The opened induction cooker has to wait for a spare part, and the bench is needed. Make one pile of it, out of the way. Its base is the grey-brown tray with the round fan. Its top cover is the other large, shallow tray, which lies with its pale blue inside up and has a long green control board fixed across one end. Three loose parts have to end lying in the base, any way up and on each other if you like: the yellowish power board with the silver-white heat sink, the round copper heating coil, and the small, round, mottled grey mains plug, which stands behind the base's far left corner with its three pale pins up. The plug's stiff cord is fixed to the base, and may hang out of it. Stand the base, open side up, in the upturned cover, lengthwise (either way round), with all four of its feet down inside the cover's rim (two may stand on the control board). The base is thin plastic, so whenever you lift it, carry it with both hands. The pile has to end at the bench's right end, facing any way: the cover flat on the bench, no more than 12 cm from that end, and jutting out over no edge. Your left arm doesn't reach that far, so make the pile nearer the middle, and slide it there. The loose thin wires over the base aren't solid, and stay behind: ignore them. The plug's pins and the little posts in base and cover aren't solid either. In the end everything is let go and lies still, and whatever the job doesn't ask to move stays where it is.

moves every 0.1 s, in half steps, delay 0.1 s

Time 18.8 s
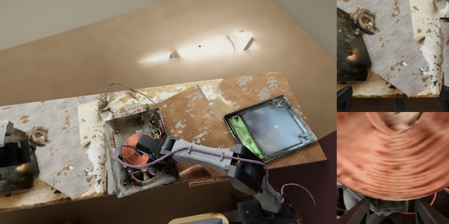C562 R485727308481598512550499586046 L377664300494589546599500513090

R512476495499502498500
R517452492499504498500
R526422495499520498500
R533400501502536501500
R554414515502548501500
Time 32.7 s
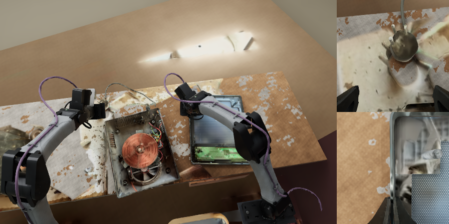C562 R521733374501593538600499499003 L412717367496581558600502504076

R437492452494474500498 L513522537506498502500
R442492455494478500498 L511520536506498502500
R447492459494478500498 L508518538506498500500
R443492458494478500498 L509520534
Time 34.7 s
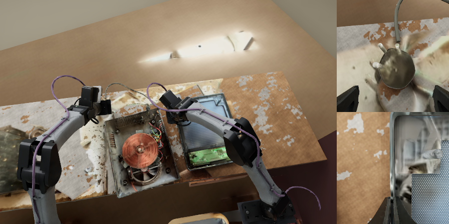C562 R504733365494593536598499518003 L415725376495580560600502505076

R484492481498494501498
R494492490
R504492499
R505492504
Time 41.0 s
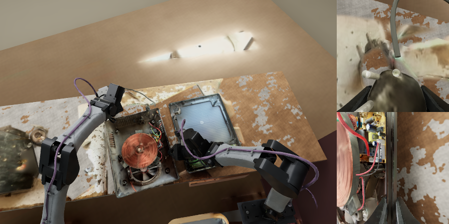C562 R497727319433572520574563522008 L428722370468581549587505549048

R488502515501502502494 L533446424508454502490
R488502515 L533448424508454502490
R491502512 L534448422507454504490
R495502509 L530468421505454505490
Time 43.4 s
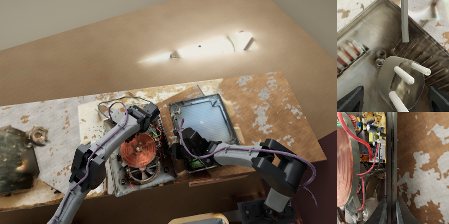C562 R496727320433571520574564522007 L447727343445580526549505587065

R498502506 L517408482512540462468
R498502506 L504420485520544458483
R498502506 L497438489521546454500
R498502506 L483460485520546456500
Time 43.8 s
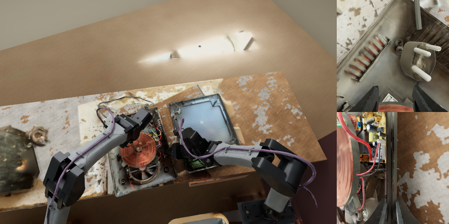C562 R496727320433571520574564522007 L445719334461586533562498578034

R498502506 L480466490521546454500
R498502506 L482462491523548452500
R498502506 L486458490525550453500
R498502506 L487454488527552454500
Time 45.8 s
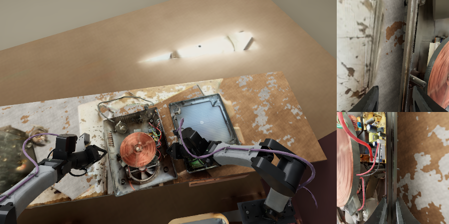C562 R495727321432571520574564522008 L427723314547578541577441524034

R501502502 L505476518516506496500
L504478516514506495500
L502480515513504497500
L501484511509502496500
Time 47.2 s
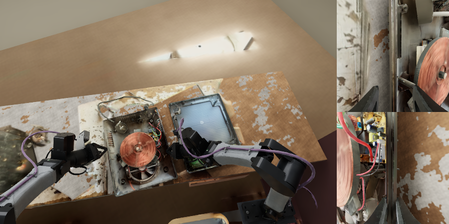C562 R495727321432571520574564522008 L428721317551574545576437517034

L508530538
L516524542
L521518543
L522516539
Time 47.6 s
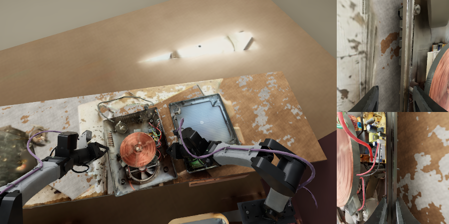C562 R495727321432571520574564522008 L428727320551575543576438518034

L523518535
L514512531504496501466
L507506527503496503466
L502502521501496502486
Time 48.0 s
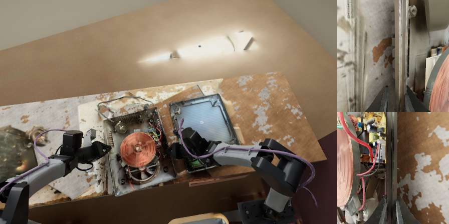C562 R495727321432570521573564522008 L432728323553573544575436516007

L495508517500494506493
L495508517498494506493
L497508518498496506493
R502496501 L498500516501496504493
R502488499 L496494514501496504493
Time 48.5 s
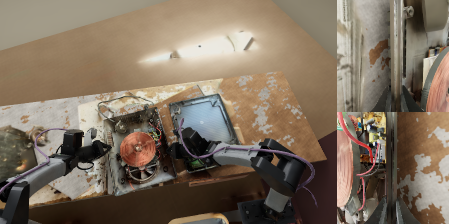C562 R495727321432570521573564521008 L432728323553573543575436516008

R502476499 L497480512
R503464497 L497468510
R503442497 L497448510
R503424497 L497428510
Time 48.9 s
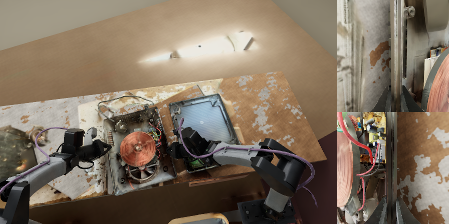C562 R495726321433571521574564521008 L432728323551575543577438517007

R503402497 L497406510
R502386499 L500388516509498498494
R501398502507500504494 L501400521513498497494
R501418502509500505494 L500422523514498495494
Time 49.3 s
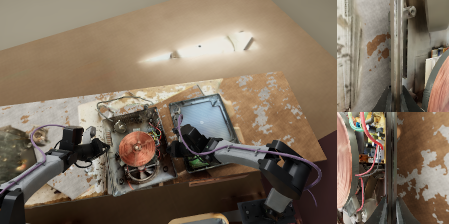C562 R495719320434573518575563519007 L432720322549578539578440520007

R501438502509500505494 L500442523514498495494
R503446503509500505494 L500450523514498495494
R502444507509500505494 L502450523516498496494
R502444507511498505494 L501448525516498496494
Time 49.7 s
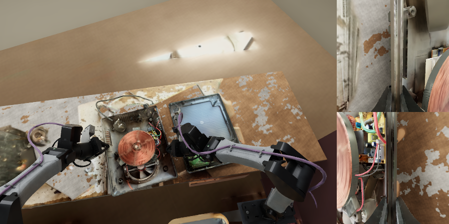C562 R495718320434573517575563518007 L432719321549578538578441521007

R500446506511498507494 L501450527518498497494
R498456506509498506494 L499458525516498496494
R497470503507498506494 L497474520511496497494
R494480498502498507494 L494486515507496498494
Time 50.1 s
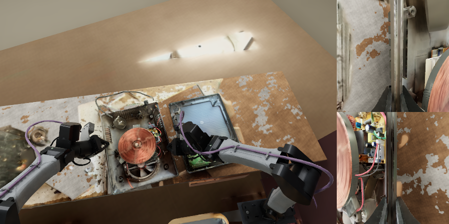C562 R496714321435573521576562521007 L433715323550576541578439518007

R494482498500498506494 L494486515507496498494
R494482498500498506494 L494486515507496498494
R508484502500498506494 L513488520505496497494
R521482506 L532488525505498497494
R547484511 L556486532505498497494
R565490514 L573492537
R575496512495498505494 L584502535
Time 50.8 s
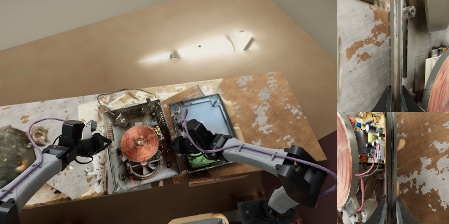C562 R500711323435572523576562522007 L437712325550576542578439516007

R578500511493498504494 L586508534499498496494
R576502510493498504494 L586508534
R578502511493498504494 L586508534499498498494
R578502511495498505494 L586508534
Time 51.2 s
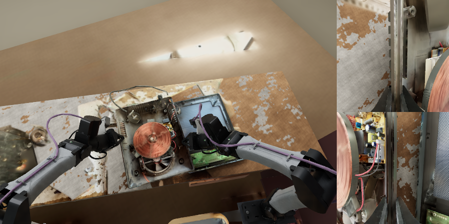C562 R515710326435573522576561520007 L452712329551576541577439516007

R578502511492498506494 L586510534499498498494
R576504508492498506494 L587510532
R576504508492498506494 L585512530
R575504506490498506494 L586512528496498499494
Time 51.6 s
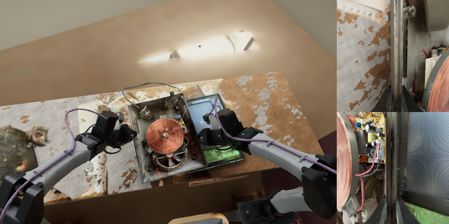C562 R527710330436573523577561520007 L464712333552575541577439516007

R576504504490498506494 L584512527
R576506502488498507494 L584514525494498498494
R575508500488498507494 L585516523494498500494
R575508500488498507494 L583518521494498500494
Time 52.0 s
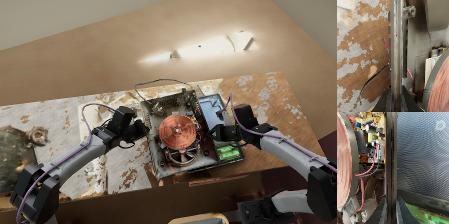C562 R540709334436573524577561519007 L477711338552575540577438515007

R575506500488498507494 L583518521494496500494
R570504501488496507494 L580516520494496500494
R567500504488496507494 L578514519494496498494
R557500505490496508494 L569512519494496498494
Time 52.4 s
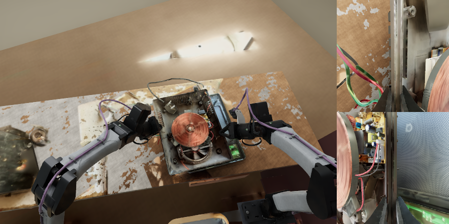C562 R554709336437574524578561516007 L490712341553576538577438514007

R549506503488496507494 L560516516494496500494
R544512500487496509494 L553520512491496502494
R540514498485494508494 L551522510491494502494
R540514498487494509494 L549524509491494502494
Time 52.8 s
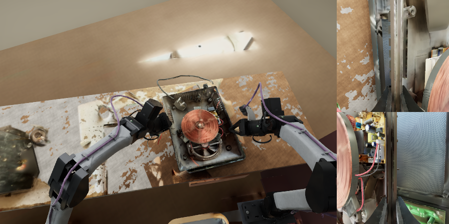C562 R564708339438575524578560516007 L500711345554575537577438514007

R538514498487494509494 L549524509493494502494
R534524497487496509494 L545532508493494502494
R528532495487494509494 L540540507493494502494
R517542492489494511494 L528550504493494502494
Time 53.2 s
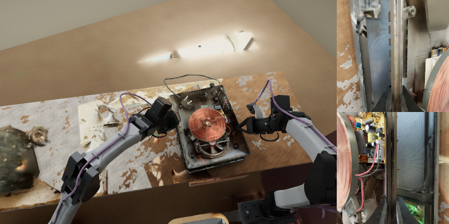C562 R572709341439575524579560515007 L509712347554576536577438515007

R507548489489494511494 L520556501495494503494
R499550489491496512494 L512556501498496501494
R495552488491496512494 L508558502
R493544488492496512494 L505552504
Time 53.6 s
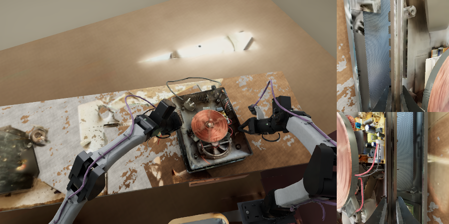C562 R574713342438576522579560515007 L511716347554576536577438516007

R492544485491496512494 L504552501
R492544483491498512494 L504552501
R492540483491498512494 L504548499
R493542481491498512494 L504550499
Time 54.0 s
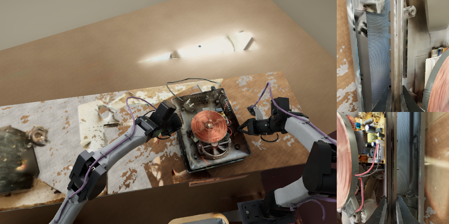C562 R574716342438575522579560515007 L511719347554576536577438516007

R492540483491498512494 L504550499
R491540481491498512494 L504550499
R491542481489498511494 L504550499
R491544481489498511494 L503552497
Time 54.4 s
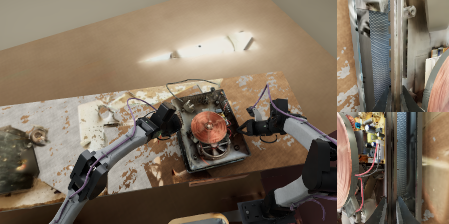C562 R574718342438575522579560515007 L511721347554576536577438516007

R491542481489498511494 L503550497
R491536481489498511494 L503546497
R491530479489498511494 L502540499
R491528479489498511494 L502536499
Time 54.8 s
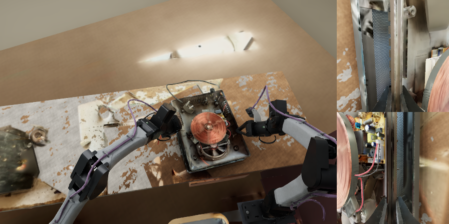C562 R574720342438575523579560516007 L511723347553576537577438516007

R491526479489498511494 L502536499
R491526479489498511494 L503536497
R491524479489498511494 L503534497
R491514479489498509494 L502526499
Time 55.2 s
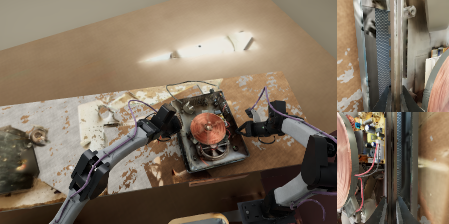C562 R574723342437575522578561516007 L511726347553577536577439517007

R491504481492500508494 L501518502
R491504481492500508494 L501518502
R490504483492500508494 L500518500
R490504483490498506494 L500518500
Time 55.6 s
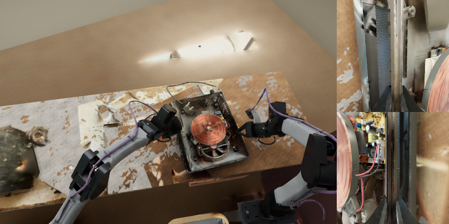C562 R574723342436574522577562516007 L511726347553576536577438517007

R490504485491498504494 L500518500
R489504487493498504494 L499516498
R491504487493498504494 L499516498
R493504488493500504494 L499516498
R493504488493500502494 L499516498
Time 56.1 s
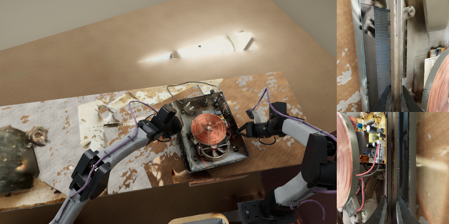C562 R575723342436573522577562515007 L512726347554576537576438516007

R493504488493500502494 L499518498
R493504488493500502494 L499518498
R493504488493500502494 L499518498
R496502493496500501494 L499512498
R497500497498500501494 L500506500
R497500497498500501530 L500506500499500502529
R497500497498500501530 L501506498499500502529
R500502500501500498522 L499508496497500503522
R513500520509502488500 L491526479491504512500
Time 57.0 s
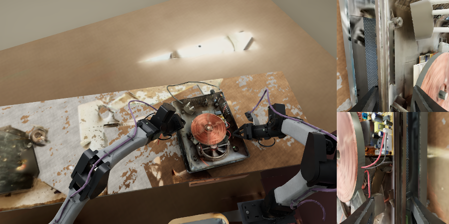C562 R572723339430570517572569512036 L513723350557571541573433516035

R517500528514502485500 L491530473490504514500
R517500528512502485500 L489530472490506514500
R516500523512502485500 L489530472490506514500
R531478515509502488500 L472512465490504514500
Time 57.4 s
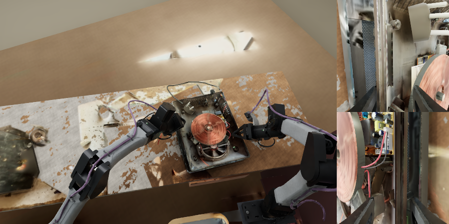C562 R572723339431570518572568513036 L513723351557571541572433516035

R542456507506502491500 L458492457490504514500
R546430500508498492508 L439470450490504514500
R546420492506494491508 L435434449495504511500
R507432489509480488505 L431412458501506511500
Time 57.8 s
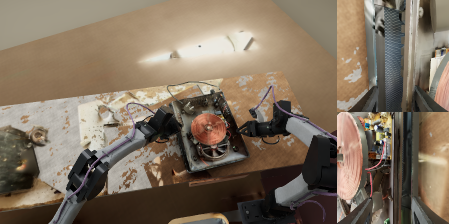C562 R577717342435572522576563516041 L508725346554576537576438517035

R472446490511468482500 L420414466502508515500
R444466491512460478500 L410438465500512523500
R431472496515458477500 L401464460498514531500
R434478500519460476500 L397478453495516534500
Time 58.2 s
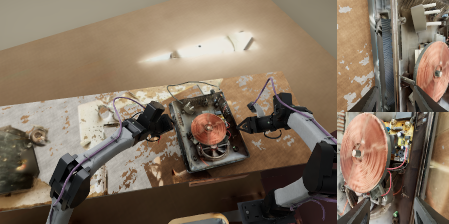C562 R572710342438576517577556532044 L499711344552575540579439512035

R439480504521462475500 L398478449494516536500
R439484504524462473500 L398472449497516534500
R436484505524462473500 L397466451497518534500
R434490505524462473500 L395466451497518534500
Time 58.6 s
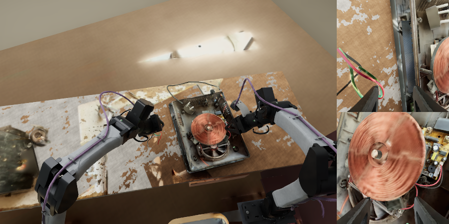C562 R560708341443582512573543553044 L486707341545581538586450506035

R436494505526462474500 L395468451497516534500
R436502505524462471500 L393474446496516536500
R436508507524462471500 L393474444494516536500
R433512511524462471500 L395472444494518536500
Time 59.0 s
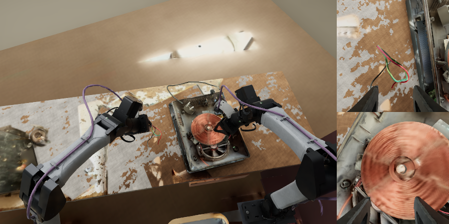C562 R546706339452587510561525575044 L471700338535586538593463498035

R435512511524462471500 L394472446494518536500
R435512511524462471500 L393474444494518536500
R434510513524462471500 L394476440494516536500
R435510509524462471500 L394476440494516536500
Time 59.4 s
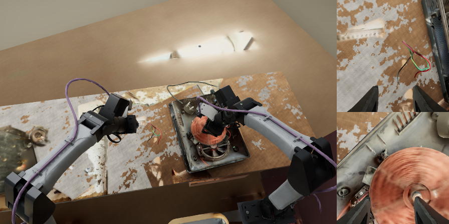C562 R535707339459590512547510587044 L459695336528588538596473491035

R436512507522462471500 L396472440494516536500
R438512506522462471500 L395472442492518535500
R438514506522462471500 L395474442492518535500
R438514506523462469500 L398476441492516535500
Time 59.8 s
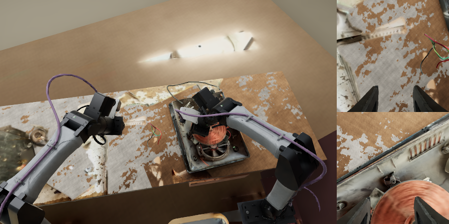C562 R520707339467593516525492596044 L444688333517590540598488484035

R439514504523460469500 L402478440491516533500
R438516506522460467500 L430488446491512526500
R441518505522460467500 L453498452489508518500
R447534504514462462500 L473508455486506513500
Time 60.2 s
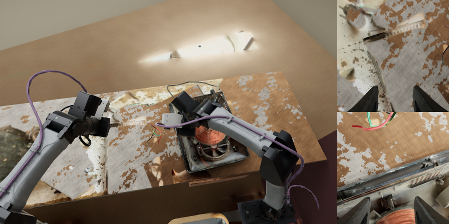C562 R507707339474594521503479598044 L434684331510591541598499479035

R454550502509464459500 L480510459487504509500
R477576502495472457500 L484508460488504507500
R502594501484482458500 L485506463488502507500
R525598499476492460500 L486504467490500506500
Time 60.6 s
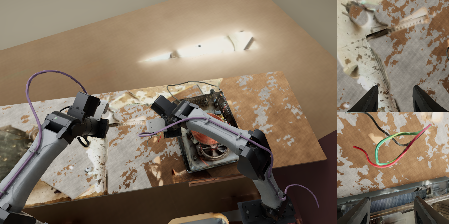C562 R497715339484597520484478596044 L433685329508592538597501477035

R534590497475496464500 L490500476493500502500
R533562494480498474500 L494500486
R533552494483500479500 L497500495
R530544496484500481500
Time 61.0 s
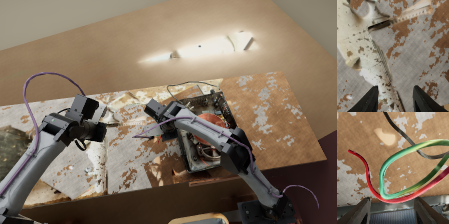C562 R499725338495599512479488597044 L432685326507593536597502477035

R525540501488502484500
R525544501487502486500 L503502503
R526544497487502486500 L503502503
R523540500489502489500 L503502503
